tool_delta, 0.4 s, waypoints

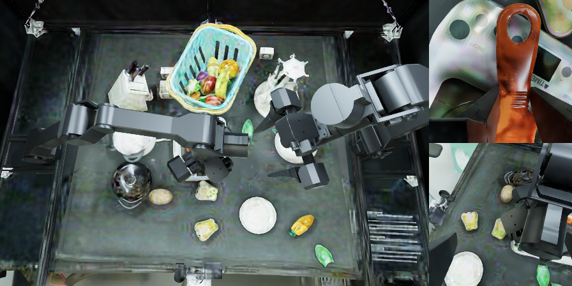R 98 572 157, -72 67 -19, -26 -1 96, 86. L -36 831 204, -3 100 0, -83 -2 -55, 21. Camera 878, -1 96 29, 100 1 0

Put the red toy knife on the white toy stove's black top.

R500500500500500500500 L500500486500500500526
